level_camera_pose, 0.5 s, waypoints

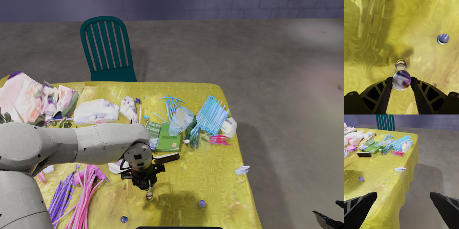R 404 670 286, -33 57 75, 93 6 36, 82. L -116 813 452, 0 100 0, -98 0 -19, 26. Camera 918, -2 71 70, 100 3 0
R601668321467557575593506536082 L471703363500600500402500481026

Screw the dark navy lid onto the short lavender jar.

R580697345448545573585519549082 L471703363500600500402500481000
